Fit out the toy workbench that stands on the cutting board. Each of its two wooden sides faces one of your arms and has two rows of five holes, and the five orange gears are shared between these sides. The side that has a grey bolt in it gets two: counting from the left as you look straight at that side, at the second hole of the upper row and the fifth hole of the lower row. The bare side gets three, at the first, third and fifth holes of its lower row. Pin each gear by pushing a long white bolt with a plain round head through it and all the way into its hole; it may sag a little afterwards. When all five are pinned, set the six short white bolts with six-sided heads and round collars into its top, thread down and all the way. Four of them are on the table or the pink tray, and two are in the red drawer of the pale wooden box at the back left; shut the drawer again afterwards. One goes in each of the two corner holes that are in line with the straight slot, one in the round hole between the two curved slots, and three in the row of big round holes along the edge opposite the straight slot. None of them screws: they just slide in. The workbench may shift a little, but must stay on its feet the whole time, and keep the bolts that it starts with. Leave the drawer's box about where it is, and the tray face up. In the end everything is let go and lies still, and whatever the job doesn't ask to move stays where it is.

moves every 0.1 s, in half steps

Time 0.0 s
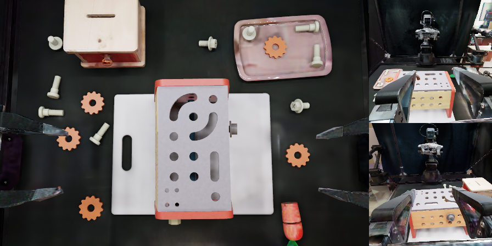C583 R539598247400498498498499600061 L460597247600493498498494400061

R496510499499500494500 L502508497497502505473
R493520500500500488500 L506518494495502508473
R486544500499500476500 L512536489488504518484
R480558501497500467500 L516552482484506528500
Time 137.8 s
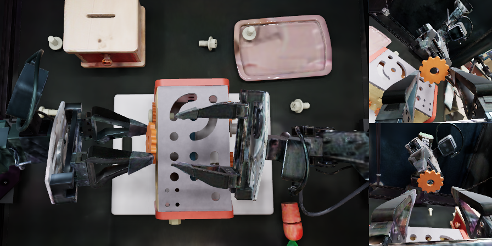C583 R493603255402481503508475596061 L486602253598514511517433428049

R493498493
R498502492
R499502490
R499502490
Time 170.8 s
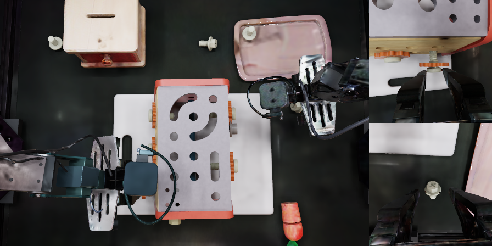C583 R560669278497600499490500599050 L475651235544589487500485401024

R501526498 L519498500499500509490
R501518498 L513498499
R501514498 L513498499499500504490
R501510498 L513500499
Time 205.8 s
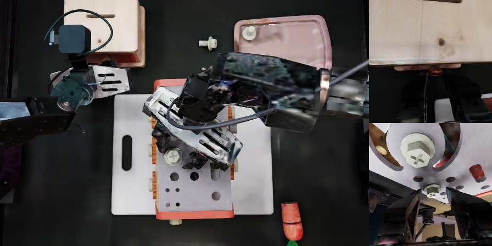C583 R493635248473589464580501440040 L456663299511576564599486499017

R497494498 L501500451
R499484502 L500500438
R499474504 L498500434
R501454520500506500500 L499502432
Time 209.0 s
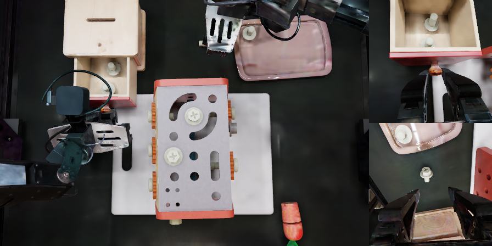C583 R513655311497600500484500401048 L456663273512576564599486499017

R507538512501508498500
R506532509501508498500
R505526508501508498500
R502522504501506498500
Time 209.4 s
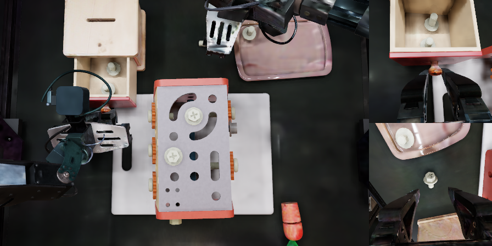C583 R514660313498600502481501402048 L456663273512576564599486499017

R502514504
R499512502
R502514501
R502518501
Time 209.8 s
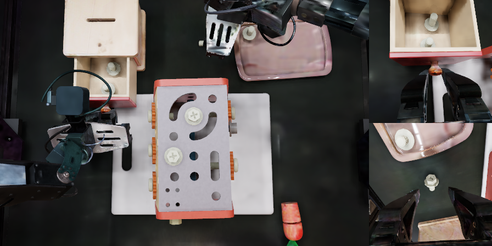C583 R515663313499600502480502402048 L456663273512576564599486499017

R502516501
R500512500
R498506499
hold
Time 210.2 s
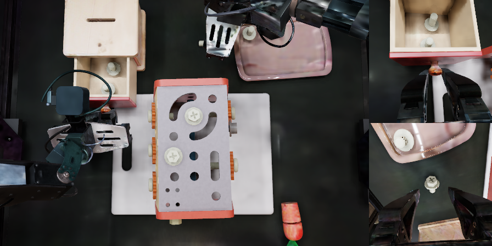C583 R515664313499600502480502402048 L456663273512576564599486499017

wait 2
R499504502498502499500 L501500496
R499506502498498496500 L499500494
R499514502497496493500 L499500490
R497518505499494494500 L500500486
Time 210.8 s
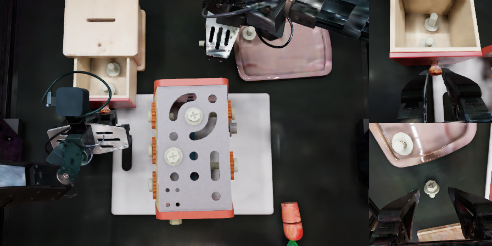C583 R516667313503600500481501402048 L456663272512576564599486499017

R497514505501494496500 L500500488
R494510506 L500500493
R492510505 L502498494
R491510503 L503498495
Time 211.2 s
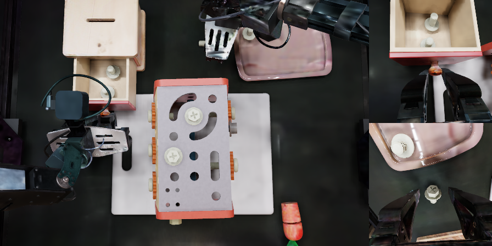C583 R516671313505600500482501402048 L456663271511576564599487498017

R492510505 L502498497
R493510503 L502498497
R496512502 L502498497
R497512501 L504498498
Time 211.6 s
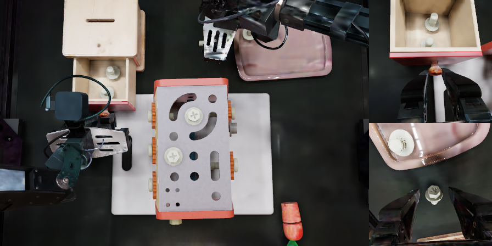C583 R515673314504600501482501402048 L456663271511576564599487499017

R500508500
R501504498 L504498498
L504498498
hold
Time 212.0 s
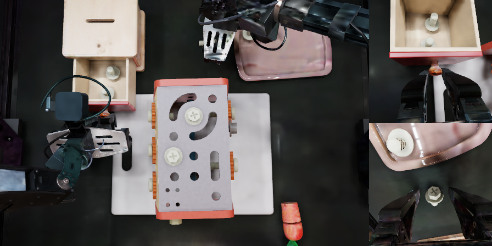C583 R515674314504600501482501402048 L456663271511576564599487499017

R501502498500500500460
R500500500500500500460
R500498500500500500465
R500498500500500500471
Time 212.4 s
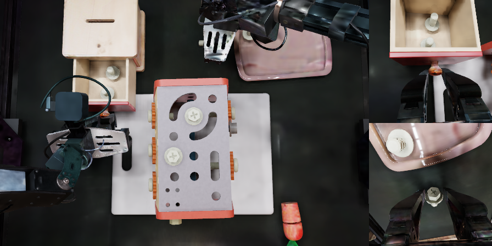C583 R515674314504600501482501402030 L456663271511576564599487499017

R498498499500500500471
R498498499500500500471
R498498499
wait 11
R499488502 L499500502500500500517
R499480502 L499500502500500500517
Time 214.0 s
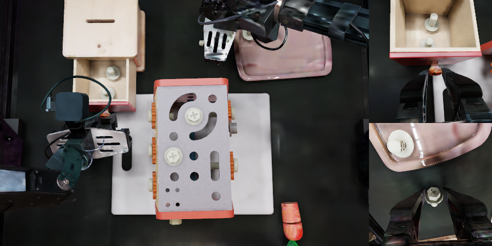C583 R516673314505600500482501402030 L456663271511576564599486499025

R499456497501494498490 L499502502500500500514
R499432494504490498490
R499412490510480492490 L495494497
R501402484515470488490 L494484494
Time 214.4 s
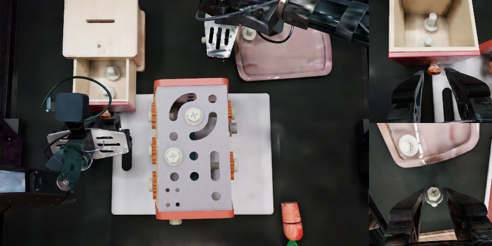C583 R517665313510599503490504401030 L456663270512576564599486499033

R499430487512478493490 L497484493
R500428486513476492490 L498464492501498498500
R505418489516472487490 L500442493501498496500
R505402484521466483490 L507416504501494491500
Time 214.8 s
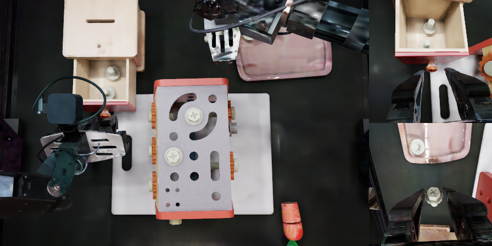C583 R518654310517598513506512401030 L456655269513576564599484499033

R501398479523464484490 L511402517500492488500
R501400477524466482490 L510400533499492490500
R500400478525466483490 L506402547499494494500
R498402477527466484490 L500434555495500504500
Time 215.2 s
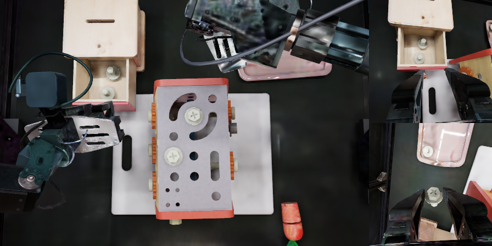C583 R518639306525592530529522407030 L458639274515575564598480500033

R495404475527466484490 L497462556492508512500
R491408470529468485490 L493504548491516518492
R489412469528468487490 L493532541489522521492
R487418465528466487490 L490546537489526521495
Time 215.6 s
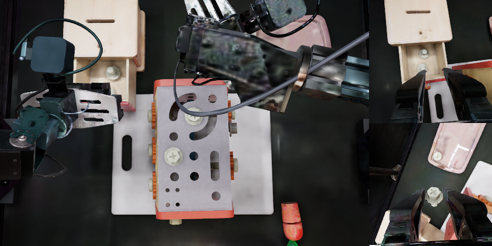C583 R517625301526583549550532419030 L458638282514580559599490489026

R485420464526466489490 L484552535488526523500
R486430460526464489490 L486542529491520518500
R485436457526464489490 L488530523492514512500
R484446454526464489490 L490518512496506507500
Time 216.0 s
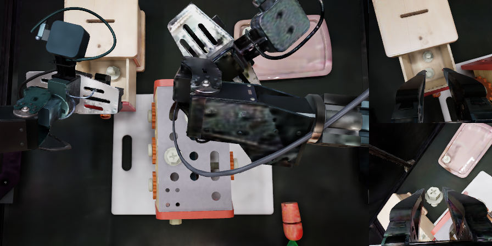C583 R514615294520573565568538437030 L457643287515583554597498477026

R486456452526464486490 L491514506
R487464451524464485490 L493512503
R484468447524462485490 L492512502
R487476444523462486490 L493510503
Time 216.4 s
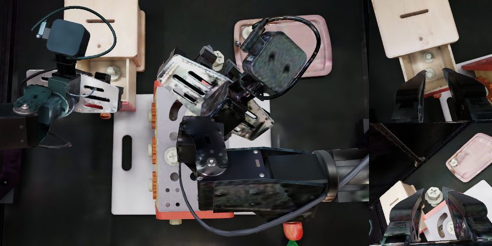C583 R511609285510562578582539459030 L456643287514583553597498477026

R486480441523460486490 L493510503
R489484440523460486490 L494508501
R490490439523462484490 L496506502
R490496434523462484490
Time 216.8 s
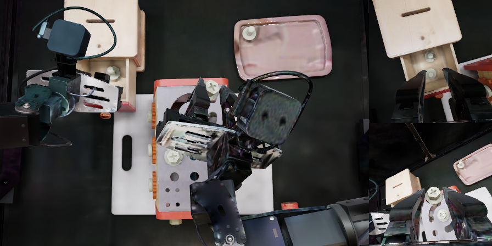C583 R508607276498553585591536480030 L456644287513584553597499477026

R491502432522462481490
R495506430521460483490
R497508427521460483490
R500512423521462483490
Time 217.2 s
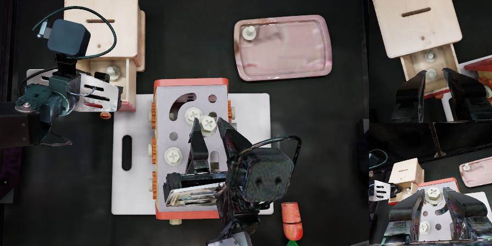C583 R506609261481542589596525509030 L456644287513584553597499477026

R504516421521462483490
R502512449515474488490
R507512449514474490490
R510516444516472487490
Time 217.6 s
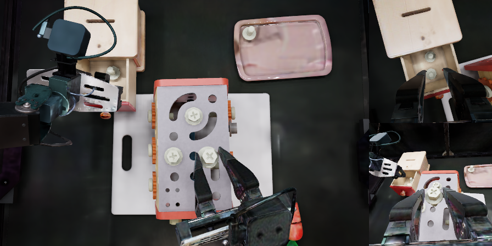C583 R506612251469537588595516527030 L456644287513584553597499477026

R509516449515476488490
R509516449513476492490
R509522456511478490490
R510520459511480490490
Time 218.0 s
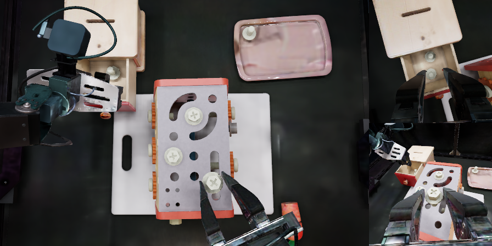C583 R508616242459534585591509540030 L456644287513584553597499477026

R509514468509484494490
R507518478508490495490
R507522485505492496490
R505524489505494496490
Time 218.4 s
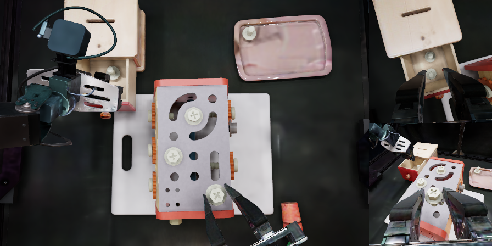C583 R509617238456533583589506545030 L456644287513584553597499477026

R505524489504494498490
R505524489505494496490
R503518492504496498490
R503520495
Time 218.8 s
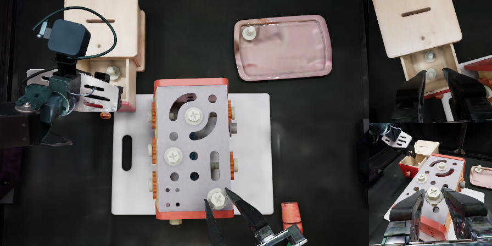C583 R509620236454532583588505547030 L456644287513584553597499477026

R501522498
R501522498
R503516499
R503512499
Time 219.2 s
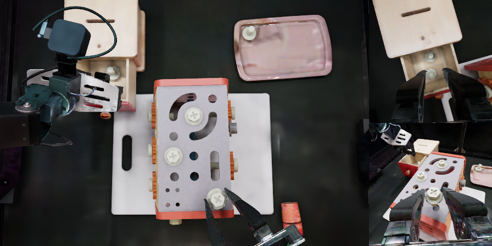C583 R509622236454532583588505547030 L456644287513584553597499477026

R503510499
R501508498
R502508501
R502508501
R502506501
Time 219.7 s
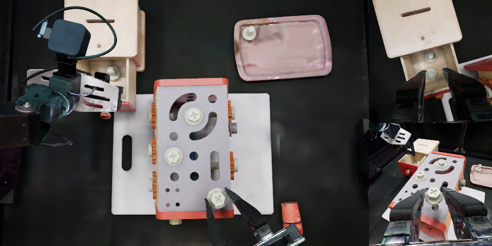C583 R510622236454532583588504547030 L456644287513584553597499477026

R501504498
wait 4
R500502500
R502506501
R502510501502500497490
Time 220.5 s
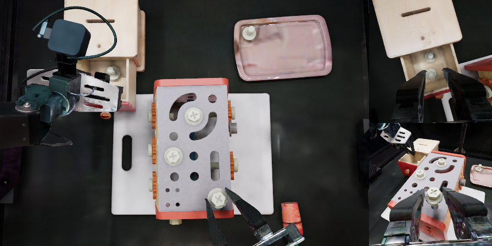C583 R510623236454531583588504548030 L456644287513584553597499477026

R503512499503502495490
R501514498503502495490
R500516500503502495490
R500510500
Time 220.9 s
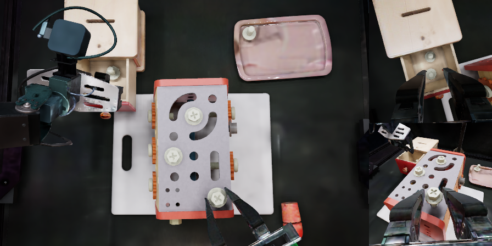C583 R510626236455531584588500547030 L456644287513584553597499477026

R500506500
R500504500501500498490
hold
hold
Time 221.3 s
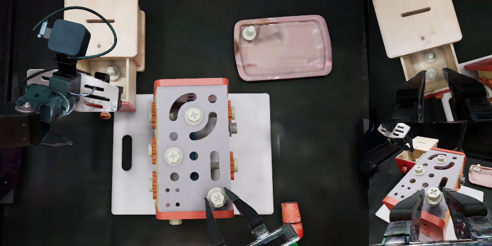C583 R510627235455531584588499547030 L456644287513584553597499477026

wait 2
R502502501 L499504502
R500504500499500502490 L499510504
R500514500498500503490 L498522513
R500520500 L498534518
R501524498 L499542523
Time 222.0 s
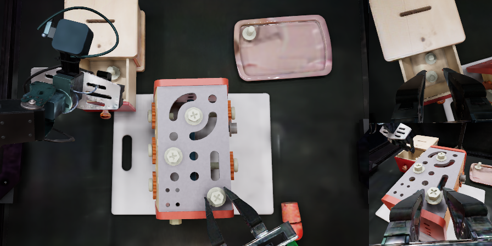C583 R510629235455531584588501547030 L456648289513584553597499477026

R502524501499500502490 L502546523
R500518500 L504548524
R500512500 L503544521
R500506500 L501530517
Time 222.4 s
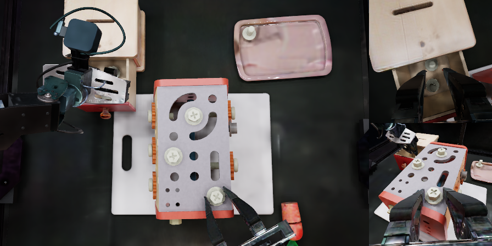C583 R510632235455531584588501547030 L457656293513584553597499477026

L500526512
L500524512
L501522510
L497516508
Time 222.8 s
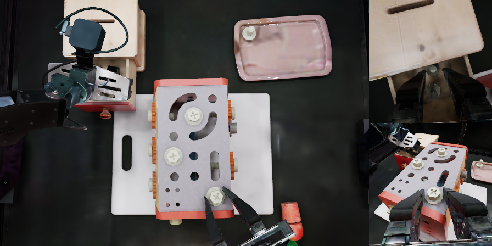C583 R510632235454531584588502547030 L457659295514584553597499477026

L498514506
L498514506
L497516508
L496512507
